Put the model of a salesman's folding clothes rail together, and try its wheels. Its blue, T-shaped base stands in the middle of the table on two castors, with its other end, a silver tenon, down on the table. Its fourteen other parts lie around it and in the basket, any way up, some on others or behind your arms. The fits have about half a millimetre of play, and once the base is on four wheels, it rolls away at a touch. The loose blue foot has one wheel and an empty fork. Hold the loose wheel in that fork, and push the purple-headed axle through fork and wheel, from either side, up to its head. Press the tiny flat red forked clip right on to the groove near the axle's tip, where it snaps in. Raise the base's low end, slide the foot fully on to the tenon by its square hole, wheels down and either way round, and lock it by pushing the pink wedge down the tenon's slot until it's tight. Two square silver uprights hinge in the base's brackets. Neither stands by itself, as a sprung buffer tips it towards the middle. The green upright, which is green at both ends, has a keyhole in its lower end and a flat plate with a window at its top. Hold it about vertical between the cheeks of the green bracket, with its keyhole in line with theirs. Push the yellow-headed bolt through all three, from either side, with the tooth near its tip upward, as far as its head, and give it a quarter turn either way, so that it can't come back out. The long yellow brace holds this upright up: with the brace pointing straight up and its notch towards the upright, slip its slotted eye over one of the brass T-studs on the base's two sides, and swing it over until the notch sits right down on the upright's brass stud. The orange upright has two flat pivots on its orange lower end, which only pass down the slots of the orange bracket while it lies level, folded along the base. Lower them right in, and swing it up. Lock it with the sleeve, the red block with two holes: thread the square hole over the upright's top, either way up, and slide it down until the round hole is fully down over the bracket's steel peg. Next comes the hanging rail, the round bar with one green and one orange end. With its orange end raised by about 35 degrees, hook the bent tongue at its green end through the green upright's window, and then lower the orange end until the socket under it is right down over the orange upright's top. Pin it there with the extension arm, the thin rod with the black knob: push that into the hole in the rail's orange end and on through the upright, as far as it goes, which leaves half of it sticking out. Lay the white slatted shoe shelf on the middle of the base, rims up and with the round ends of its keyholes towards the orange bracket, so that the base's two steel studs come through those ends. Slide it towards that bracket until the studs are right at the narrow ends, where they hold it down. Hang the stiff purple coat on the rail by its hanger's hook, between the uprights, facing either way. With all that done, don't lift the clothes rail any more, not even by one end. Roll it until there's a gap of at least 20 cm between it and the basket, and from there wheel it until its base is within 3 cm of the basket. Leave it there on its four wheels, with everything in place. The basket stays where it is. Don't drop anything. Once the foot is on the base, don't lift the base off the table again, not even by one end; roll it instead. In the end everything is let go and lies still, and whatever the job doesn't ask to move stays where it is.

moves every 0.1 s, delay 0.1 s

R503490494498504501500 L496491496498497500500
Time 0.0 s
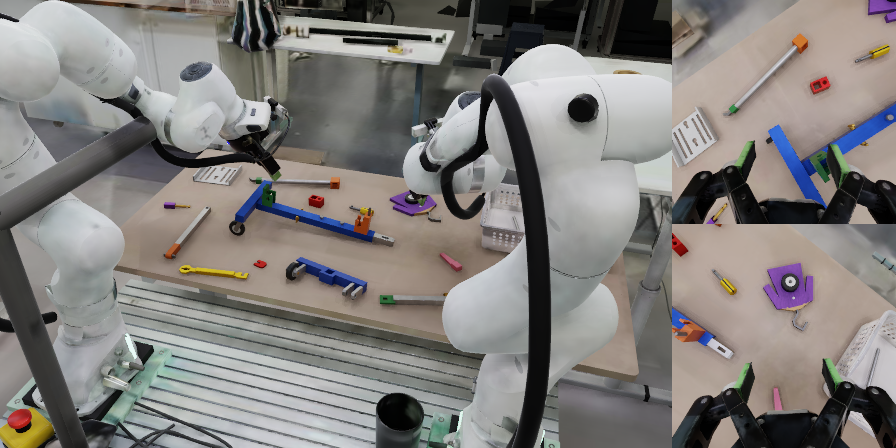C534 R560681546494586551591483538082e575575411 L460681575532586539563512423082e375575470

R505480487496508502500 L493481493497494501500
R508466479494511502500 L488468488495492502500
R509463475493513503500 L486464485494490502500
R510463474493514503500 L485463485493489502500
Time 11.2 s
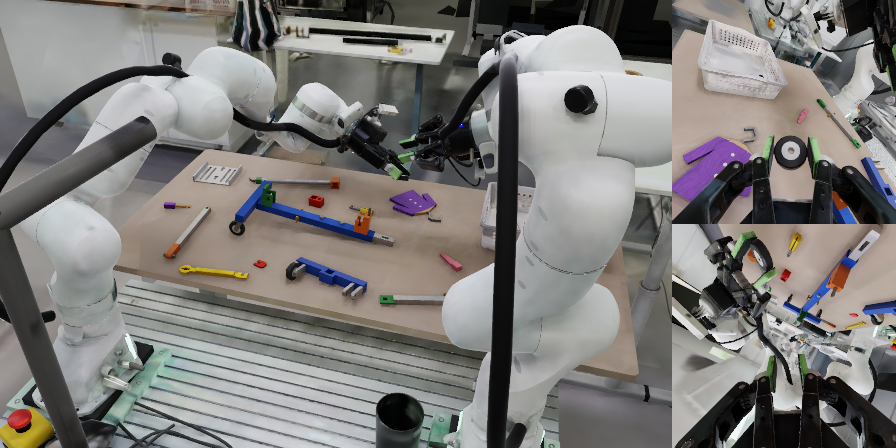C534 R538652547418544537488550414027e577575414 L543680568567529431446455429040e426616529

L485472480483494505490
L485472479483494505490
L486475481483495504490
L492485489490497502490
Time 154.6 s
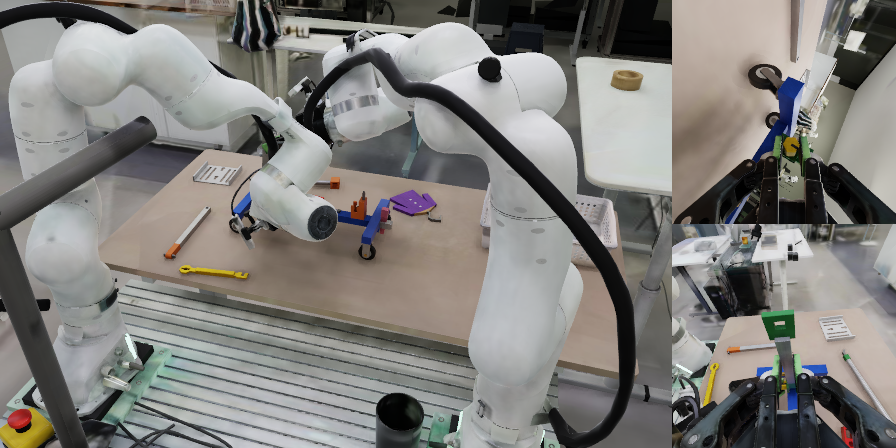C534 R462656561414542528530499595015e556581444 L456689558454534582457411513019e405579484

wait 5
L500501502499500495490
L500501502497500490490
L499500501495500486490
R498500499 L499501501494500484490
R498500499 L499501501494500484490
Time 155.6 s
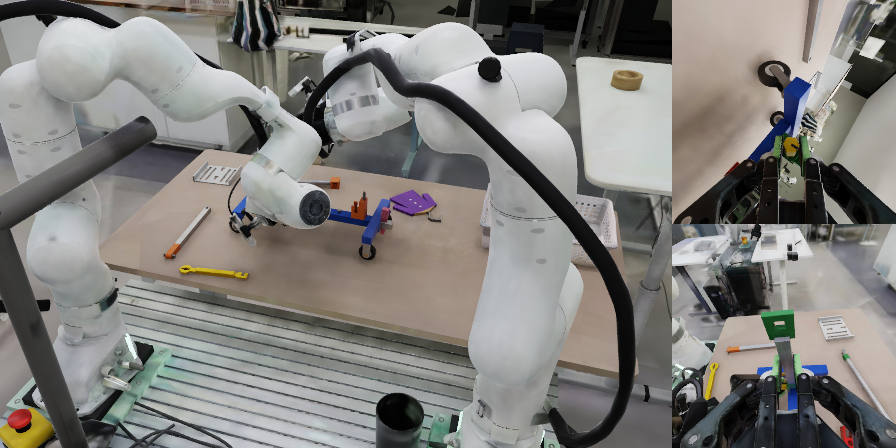C534 R462656561414542528530499595015e556581444 L456690558459545580443419516019e399577483

R498501499 L499501501495500484490
R498500499 L499501501495500483490
R498500499 L499501501495500484490
R498500499 L500501501495501484490
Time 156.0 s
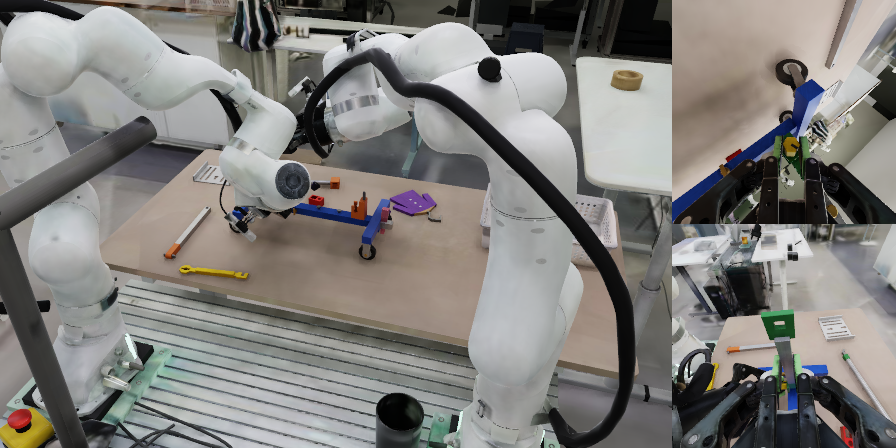C534 R462656561414542528530499595015e556581444 L456690558472559576426437522018e386575481

R498500499 L500501501495500484490
R498500499 L500501501495500483490
R498500499 L500501500494500484490
R498500498 L499501500495500484490
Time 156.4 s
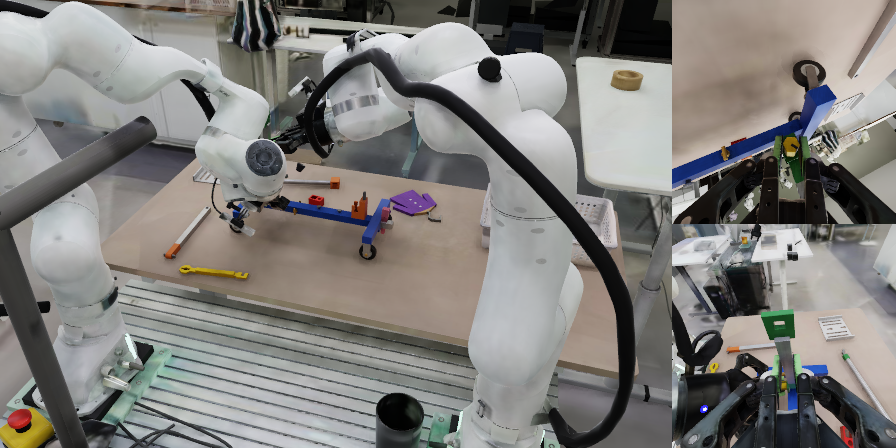C534 R462656561414542528530499595015e556581444 L457690558488570571413458526018e375575479

R498500498 L499501500495500484490
R498500499 L500501500495500484490
R498500499 L500500501495500484490
R498500499 L500500501495500484490
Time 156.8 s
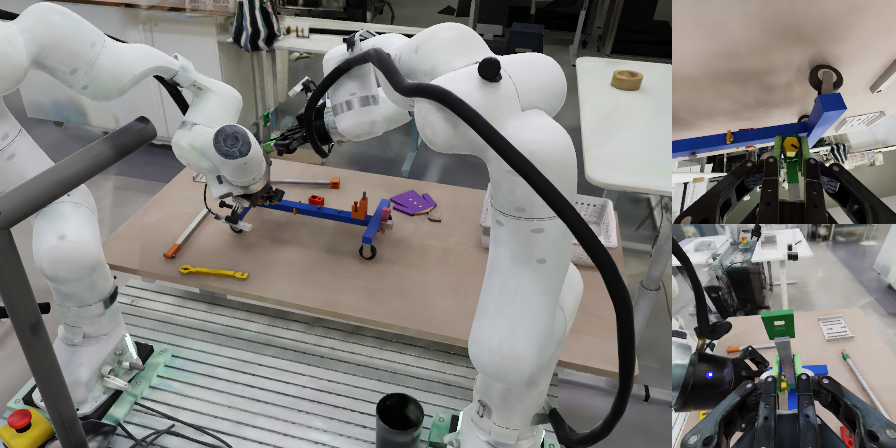C534 R462656561414542528530499595015e556581444 L457690557505576565406482528018e365576477

R498500498 L500500500495500483490
R498500498 L500500500495500483490
R498500499 L500500501495500484490
R498500499 L500500501495500484490
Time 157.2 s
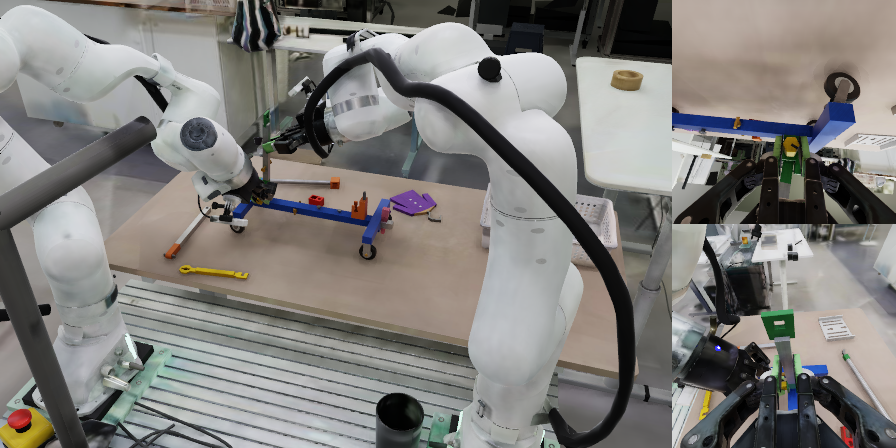C534 R462656561414542528530499595015e556581444 L457690557524577559405508529018e360577476

R498500499 L501500501495499484490
L501500501496499484490
L502500502496499484490
L502500503496500486490e489504523
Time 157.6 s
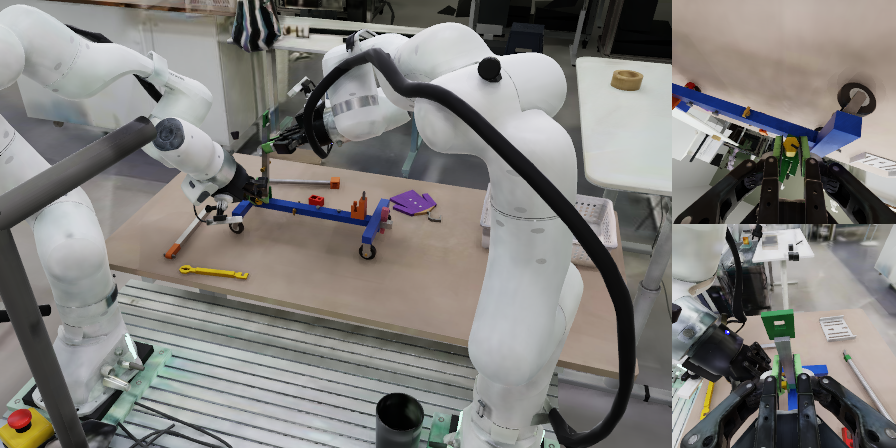C534 R461656561414542527529499596015e556581444 L457690557542574553409532527018e358577478

L502500503497500488490e482508524
L502500502498499493490
L501500502
L501500502
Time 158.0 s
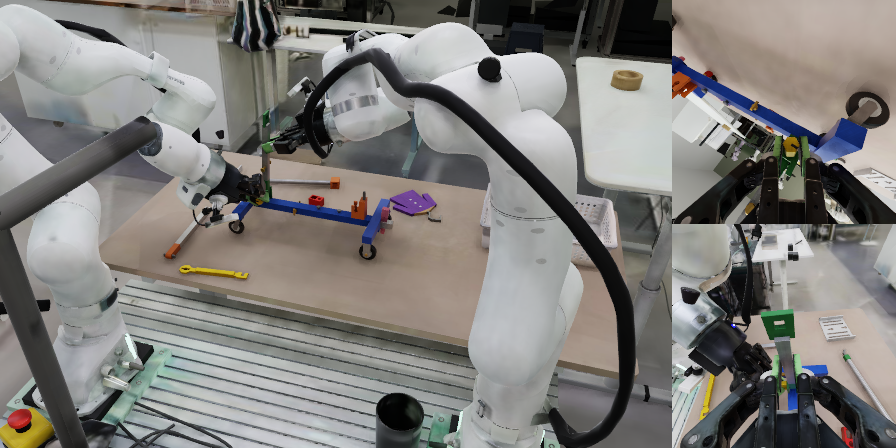C534 R462656561414542527530499595015e556581444 L458690557552569550415546526018e353579486

L501500502
L501500502
L501500502
L501500502
L501500502
L501500502501499500514
L501500502501499500514
L501500502501499500514
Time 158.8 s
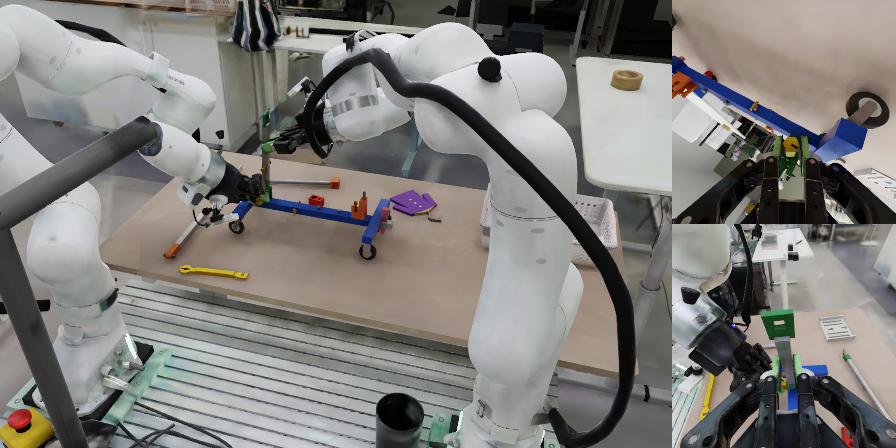C534 R461656561413542527529499596015e556581444 L458690557552569550415546526022e353579485

R502502503 L502500500500499500507
R500502504500501497490 L495490493
R497502503499500495490 L489481485
R494501503498500494490 L494478478499494498500
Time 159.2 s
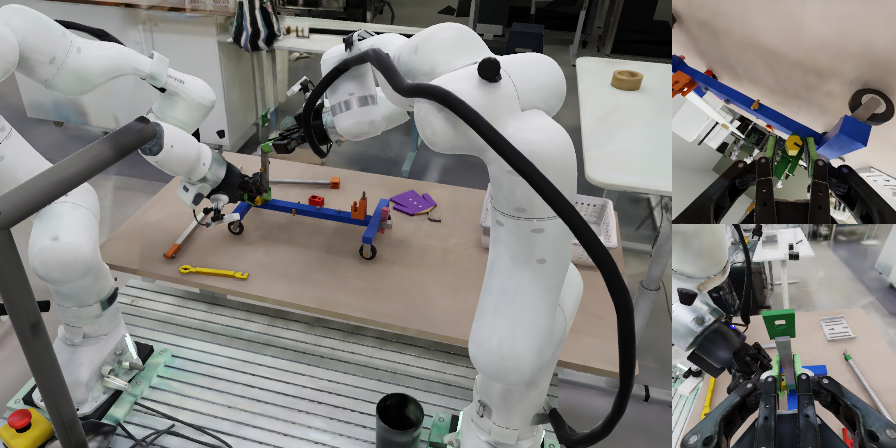C534 R461656561414544527529499596015e555581444 L457688555552569550415546525033e353579482

R493501503498500494490 L505482475499488496500
R497501503499501496490 L519490471498487497500
R499502503 L521492473498486497500e510502462
R501502502 L518490477498486497500e503505468
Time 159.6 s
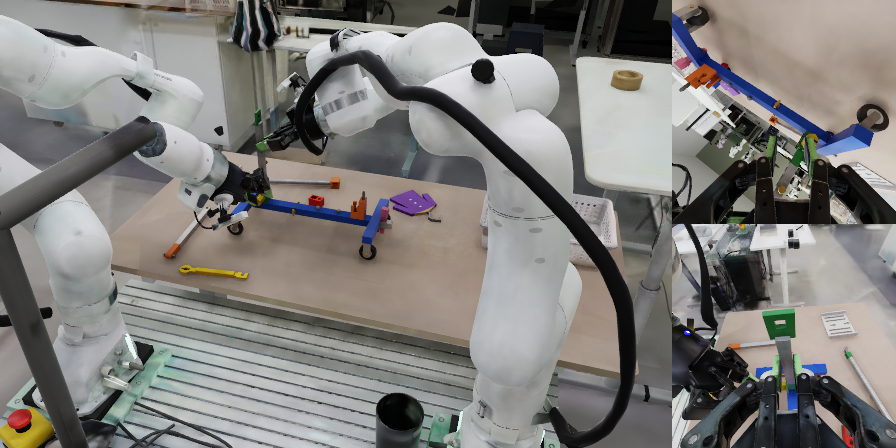C534 R458656561417549526530499596015e554582444 L461682545547568556415551510033e352580464

R501502501 L517490475498486497500
R501502501 L509495484499491498500
R501502501 L506496486498490498500
R501501501 L505497486496486497500
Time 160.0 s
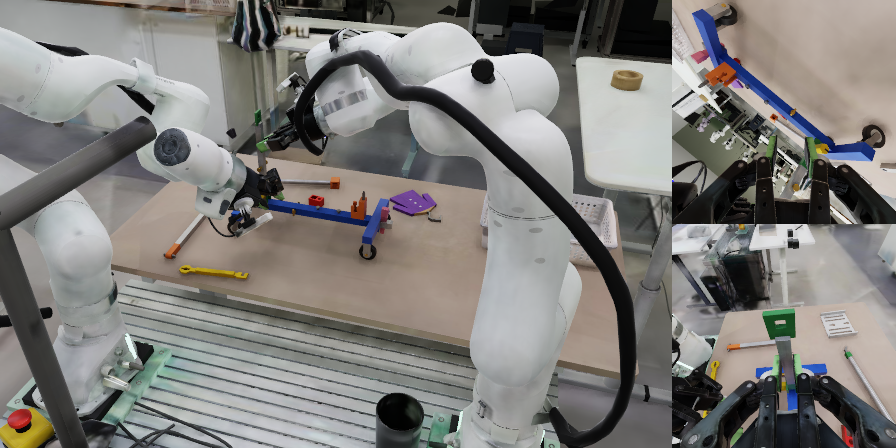C534 R459656562417549526530499595014e554582444 L467679537540568561417555494033e352581457

L507495484497490499500
L503496486497489499500
L497499491494486498500
L499499490496490500500
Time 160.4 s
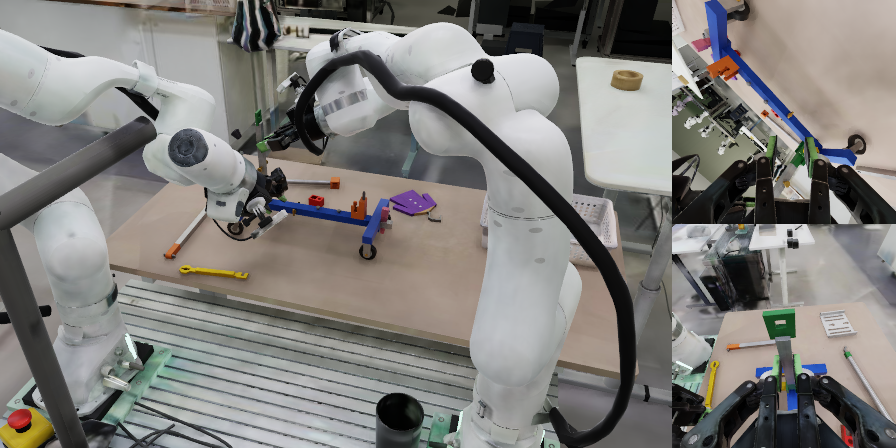C534 R459656562417550526530499595014e554582444 L469678531531571563421557475033e350582458

L499498491497491500500
L496500494496490499500
L497500491496490500500e498499509
L498500493497493500500e498499510
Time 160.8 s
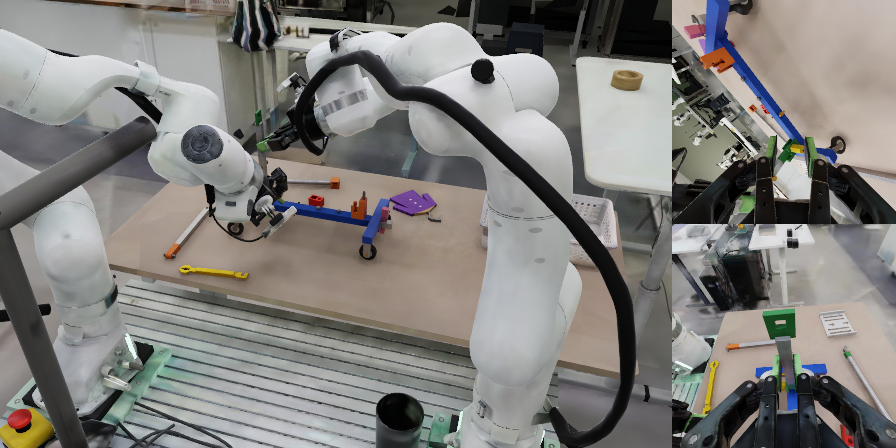C534 R459656562417550527530499595014e554582444 L468677528523574563427556461033e350582460

L498500494497493500500
L497500495496492499500
L496499494496492500500
L498500495496487494500
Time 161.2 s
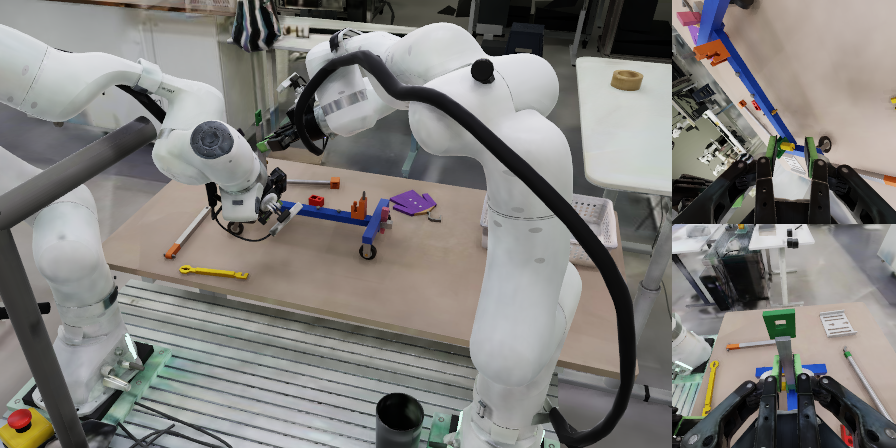C534 R459656562417550527530499595014e554582444 L467677525517577561432554451033e350581462

L499500499496482488500
L500501500495474480500
L500501500494466473500
L499500500494464472500
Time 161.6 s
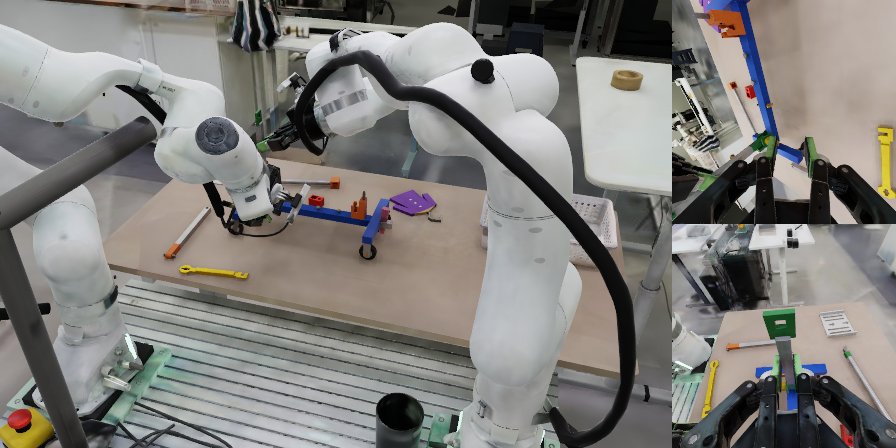C534 R459656562417550527530499595014e553582444 L467677525515579560467561428033e351581460

L498500500494464472500
L499499500493464472500
L499500500493464473500
L499500500493463473500
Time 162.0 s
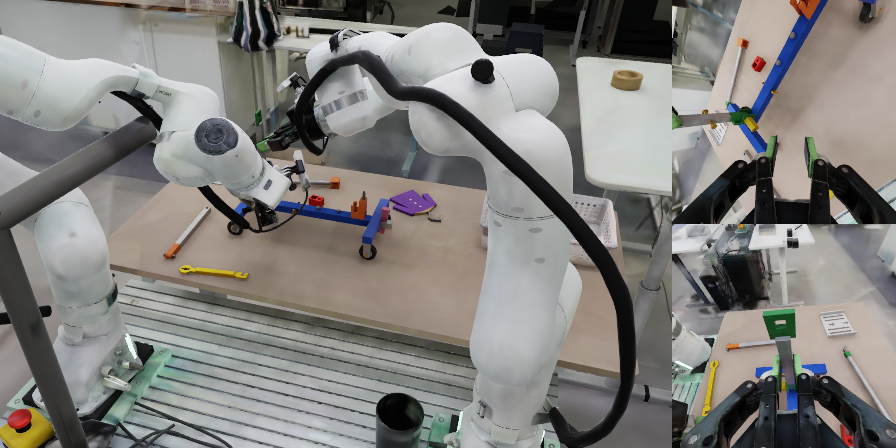C534 R459656562417550527530499595014e553582444 L467677525515579560536552423033e353582453

L499500500494463472500
L499500500497480484500
L498500500500496497500
hold
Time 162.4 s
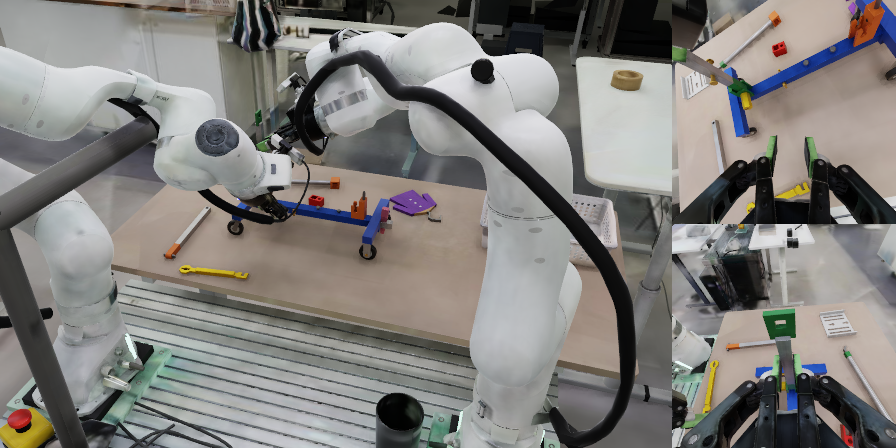C534 R459656562417550527530499595014e553582444 L467677525515578561575531442033e354584447

hold
hold
L499500500497484488500
L499500500494468475500
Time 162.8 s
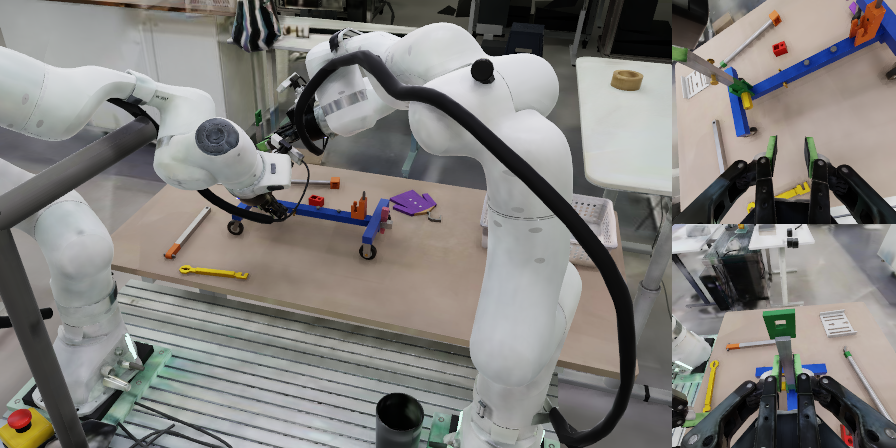C534 R459656562417550527530499595014e553582444 L467677525514579560579527446033e354584446

L500499501494464472500
L499500500494464472500
L500500500494464472500
L500500500494464473500
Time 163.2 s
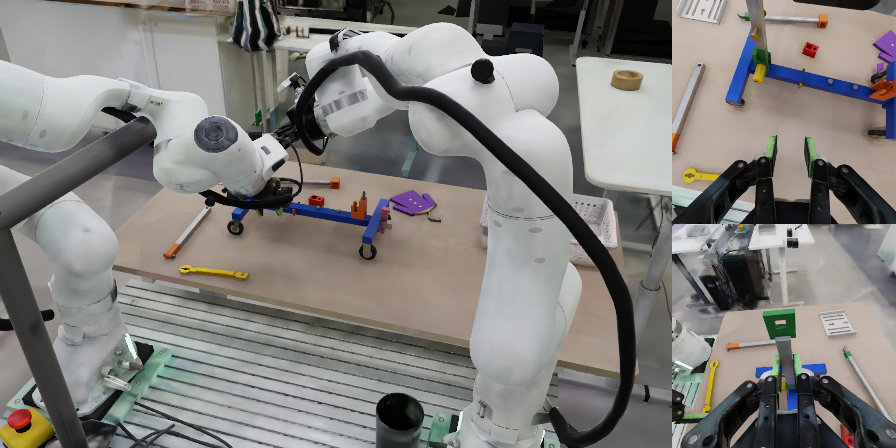C534 R459656562417550527530499595014e553582444 L467677525515579560599485495033e356587439

L499501501493463473500
L500500501493464472500
L500500500496472478500
L499500500498480485500
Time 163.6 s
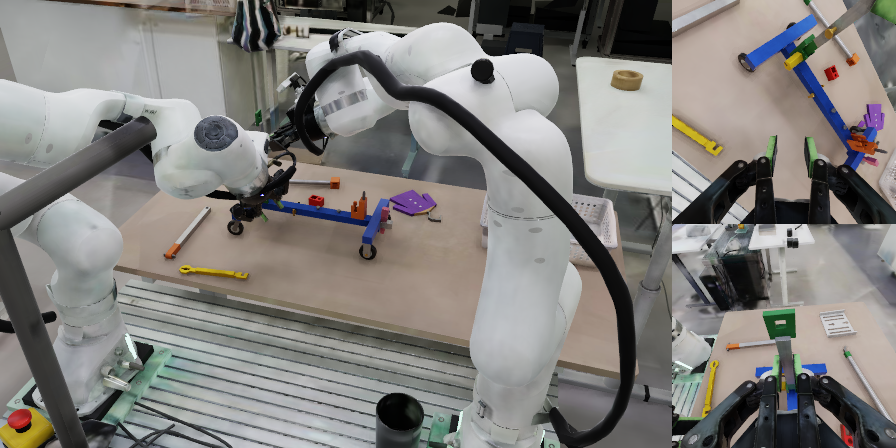C534 R459656562417550527530499595014e553582444 L467677525515579559573451547033e359590432

L498500497495485493500
L497500494493488499500
L496499489490488502500
L496499488489487502500
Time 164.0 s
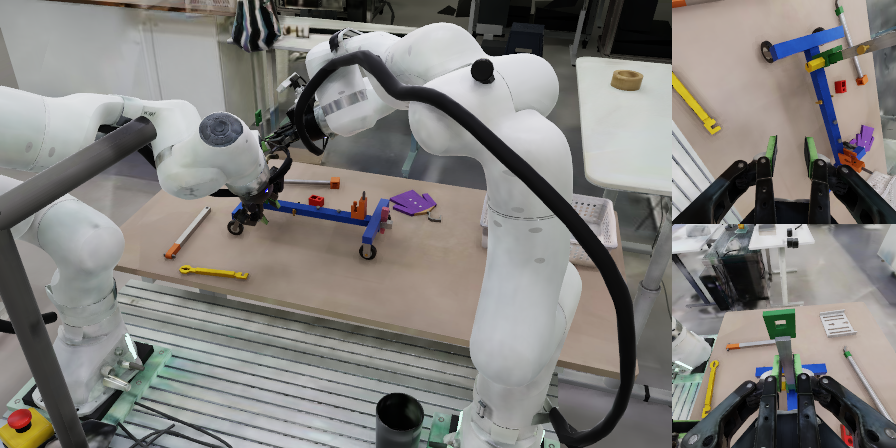C534 R459656562417550527530499595014e553582444 L466678522509583555556450566033e360591430

L493501488488486502500
L492503488488486502500
L486508489488487502500
L482510490488487503500
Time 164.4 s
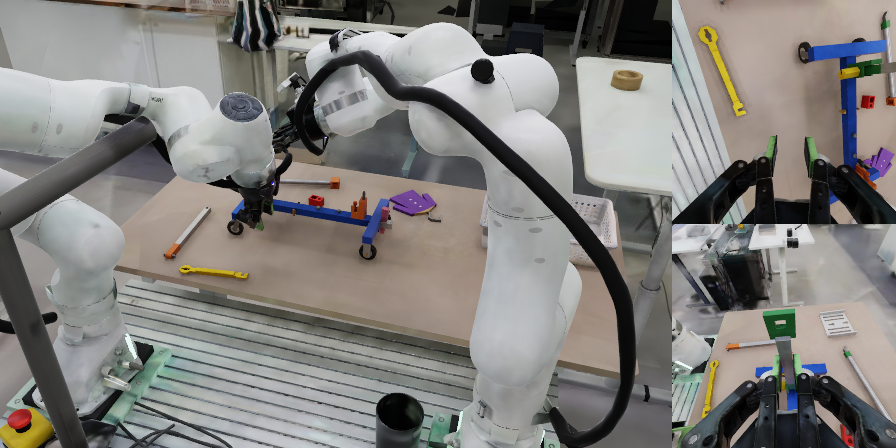C534 R459656562417550527530499595014e553582444 L462679517497591540542464584033e362589433

L477515492489489503500
L476517493489491502500
L474519494490492501500
L474519494491494502500
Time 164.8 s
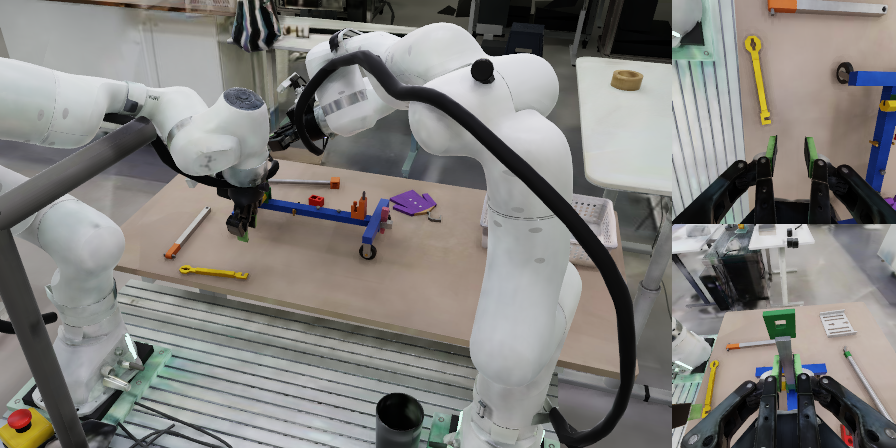C534 R459656562417550527530499595014e553582444 L453685513488597523529481594033e363587436

L485510497495497501500
L487508498496497500500
L486509497495496501500
L483512496495496501500
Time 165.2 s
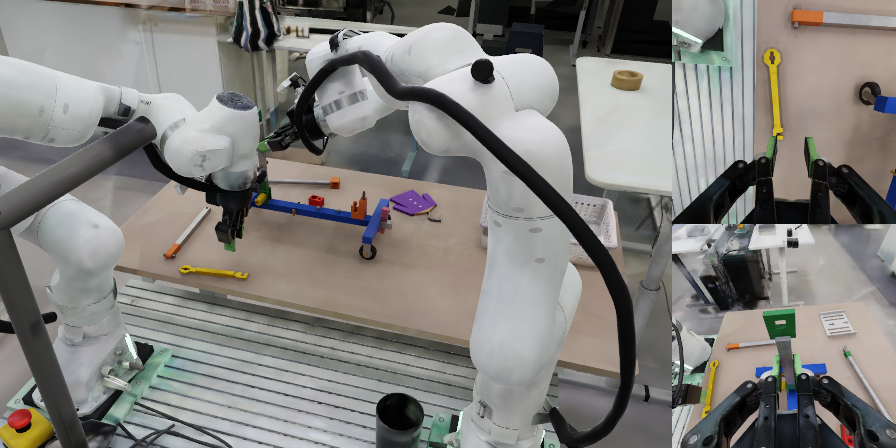C534 R459656562417550526530499595014e553582444 L445691511486598513523490597033e362587437

L491506498497497500500e501502497
L493504499498498500500
L492504499498498501500
L491505500497498501500
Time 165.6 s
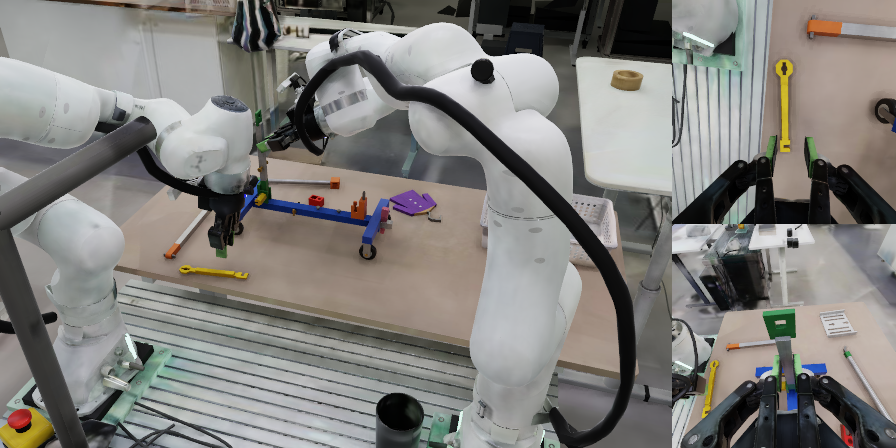C534 R459656562417550526530499595014e553582444 L441694510484598508519495598033e362587436

L493505500498498500500
L494504500498498500500
L494505499498498501500
L494504500
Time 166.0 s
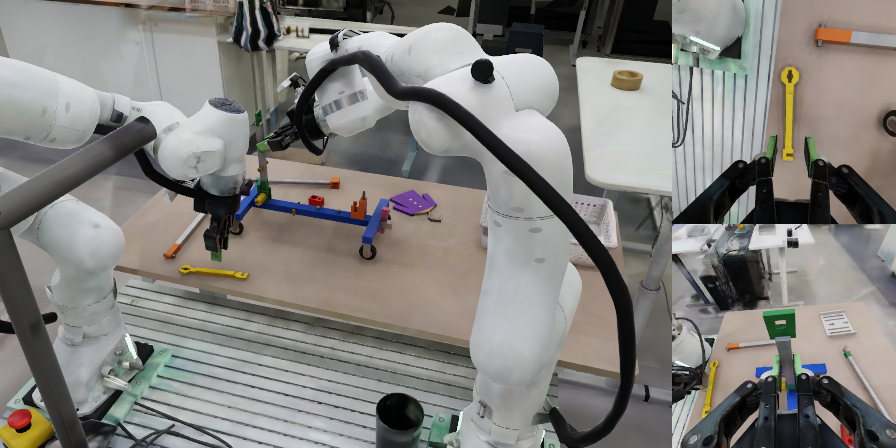C534 R459656562417550526530499595014e553582444 L438696509483599504517499599033e362587437

L496503501499499500500
L498501501
hold
hold
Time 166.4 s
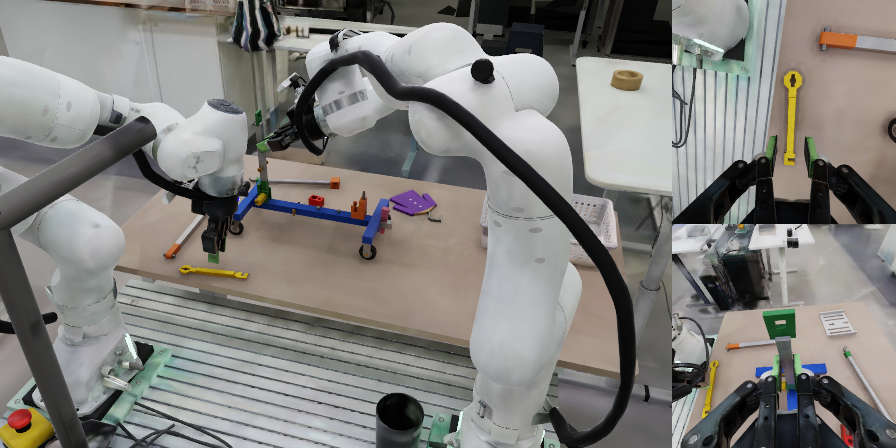C534 R459656562417550526530499595014e553582444 L437697509483598502516501599033e362586437

hold
L498510501
L497518501
L499516501
L501512501
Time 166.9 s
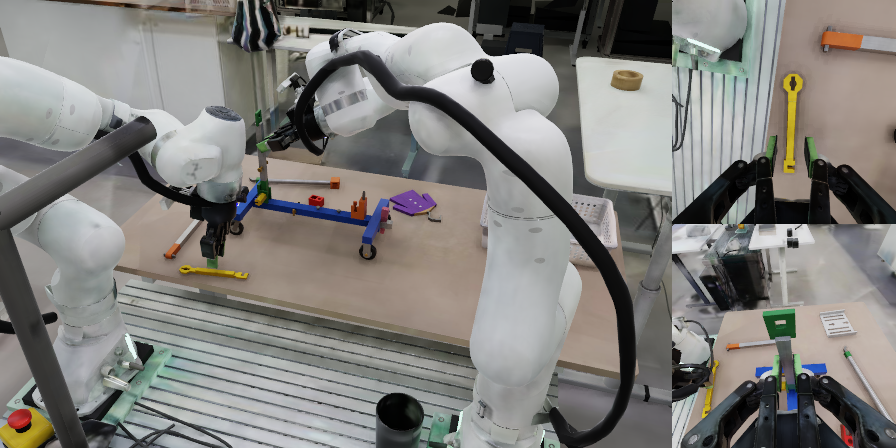C534 R459656562417550526530499595014e553582444 L436701509483599502515500599033e363586438

L500509501
L498512501
L499510501
L500506500
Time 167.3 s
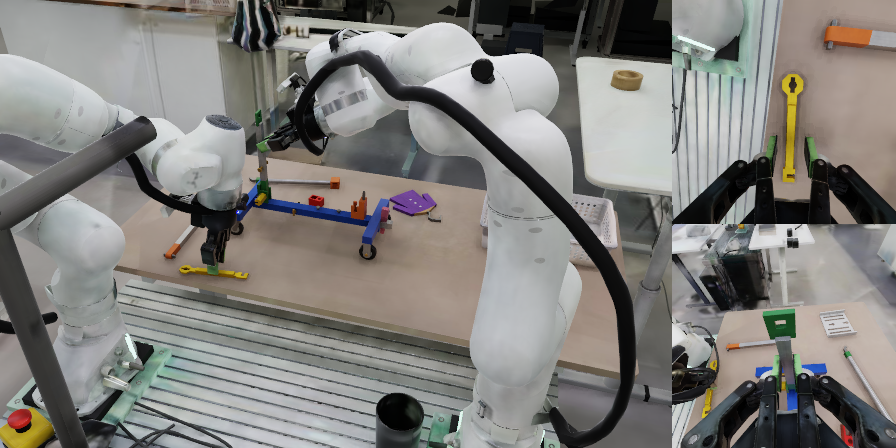C534 R459656562417550526530499595014e553582444 L436705509483599502516500599033e365584440

L500506500
L499507501
L499509501
L500507501
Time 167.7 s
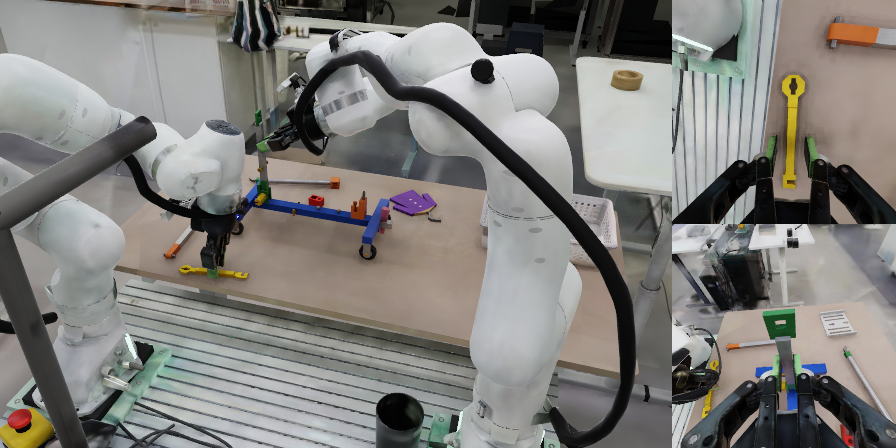C534 R459656562417550526530499595014e553582444 L435707509483599502516500599033e366584441

L500504501e507500498
Le505501496
hold
hold
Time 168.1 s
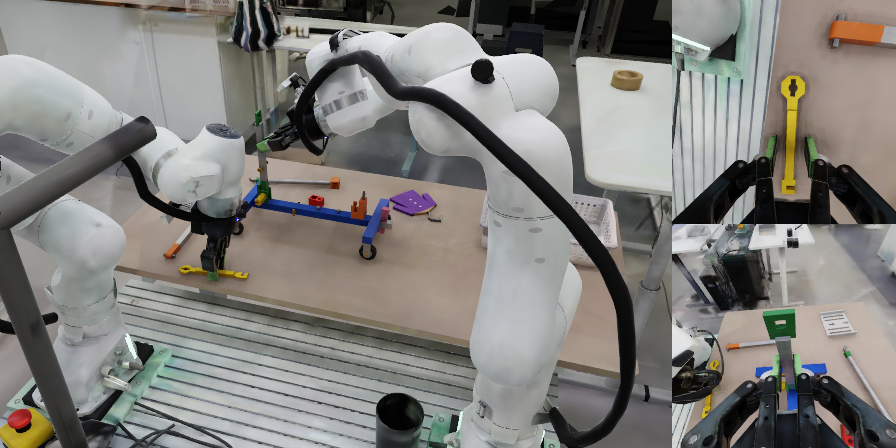C534 R459656562417550526530499595014e553582444 L435709510483599502515500599033e368583441

hold
hold
L500499500500500500468
L500499500500500500468
L500500500500500500471
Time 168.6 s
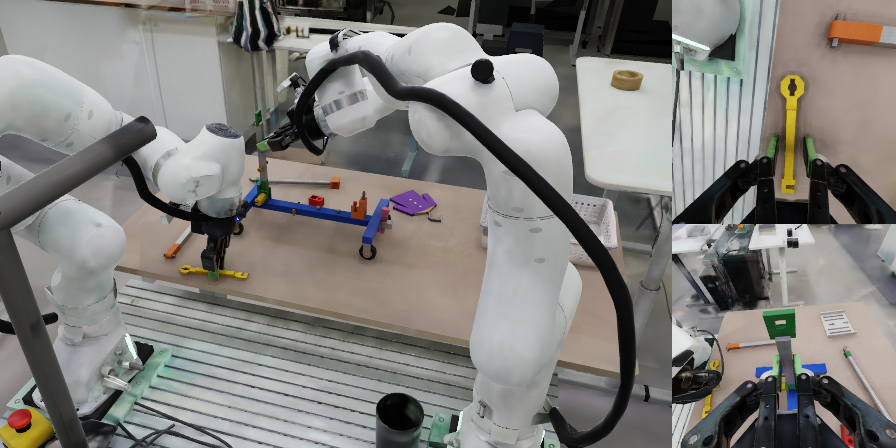C534 R459656562417550526530499595014e553582444 L435709510483599502515500599025e368583441

L500500499500500500480
L500500500500500500488
L500500500500500500489
L500500500500500500489
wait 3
L501488500
L502476500500501501490
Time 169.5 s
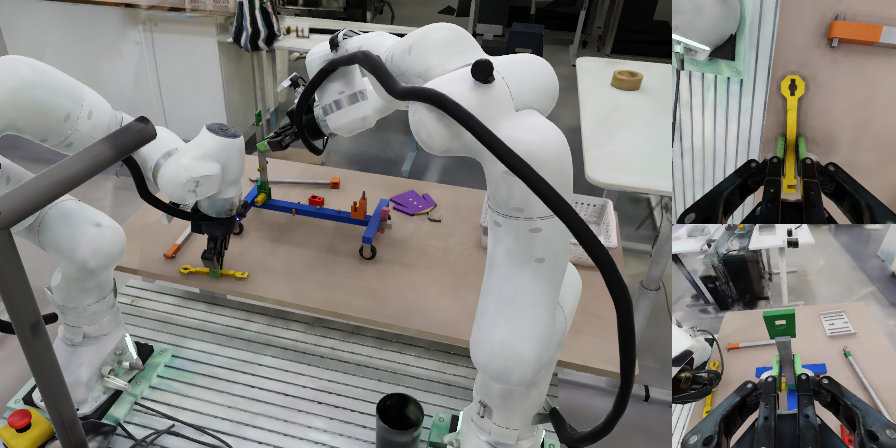C534 R459656562417550526530499595014e553582444 L435708510483599503515500599012e368584440

L506473505502507505490
L508481509505512510490
L512490512506514511490
L512491513506514511490
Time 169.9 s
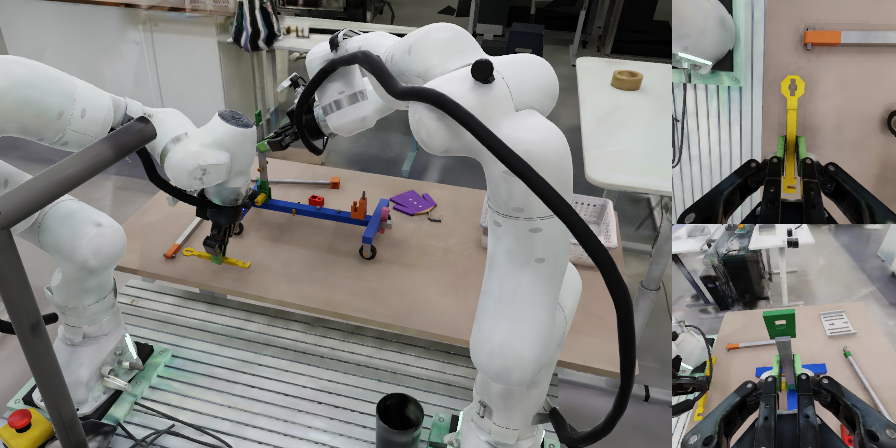C534 R459656562417550526530499595014e553582444 L438700512475596510528498596012e368585438

L511491513506514511490
L511491513506514511490
L512492513506514511490
L511491513507514510490
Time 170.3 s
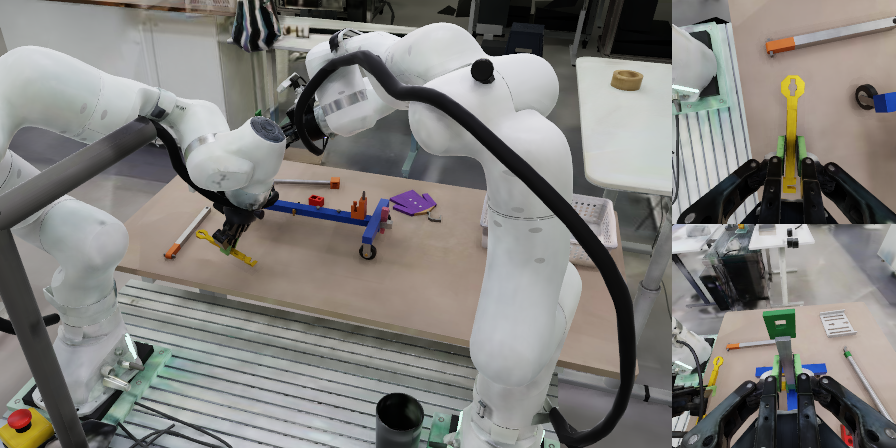C534 R459656562417550526530499595014e553582444 L443696516464590524549496587012e375582442

L512491512508515510490
L512491513507515510490
L512492513507514509490
L512492513507513508490e512500501
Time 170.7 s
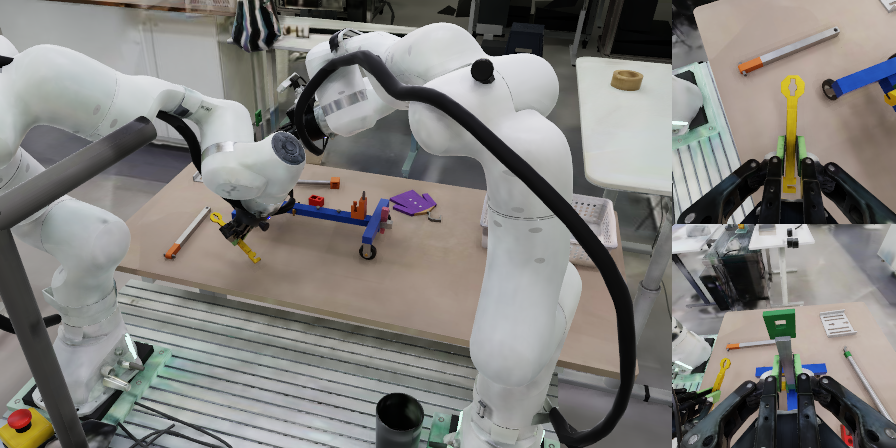C534 R459656562417550526530499595014e553582444 L447692521459581542568496574012e380581444

L507495508505508505490
L507496506504507504490
L506495509504508505490
L508495508505509505490
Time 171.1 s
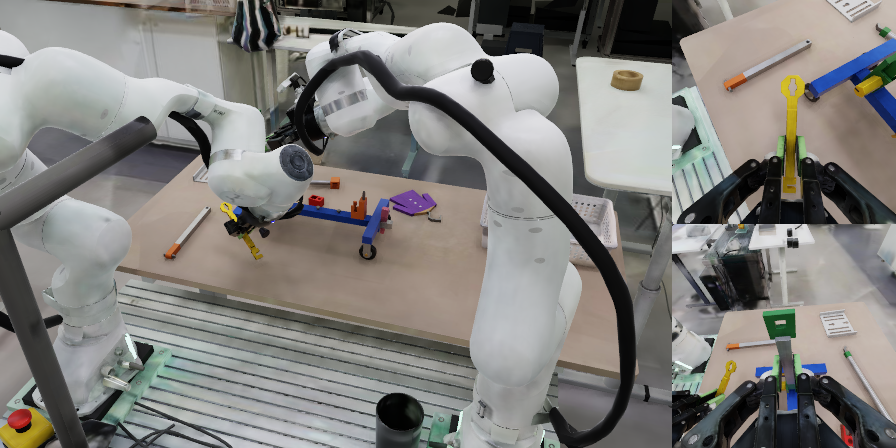C534 R459656562417550526530499595014e553582444 L450690524459574553577498563012e383581444

L506497506503506503490
L506497506503506503490
L506496506503506503490
L507496505504506503490
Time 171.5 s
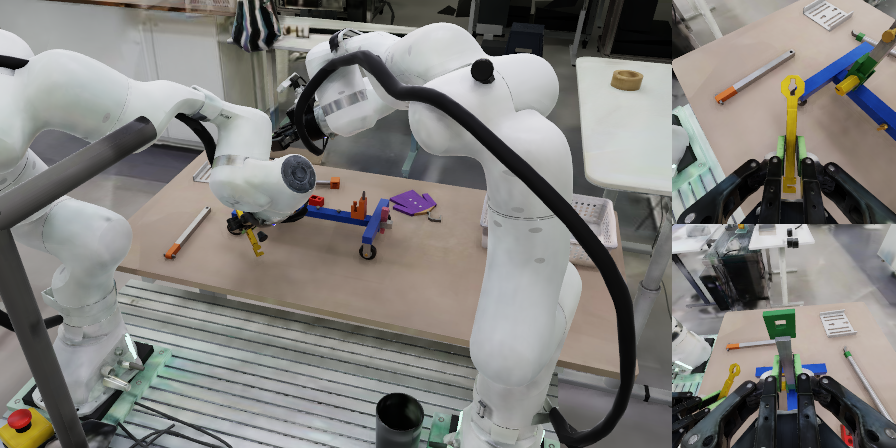C534 R459656562417550526530499595014e553582444 L452689526460569560583500555012e384581444

L506497505503505503490
L504499504498510508490
L502500502492514513490
L501499502487522521490
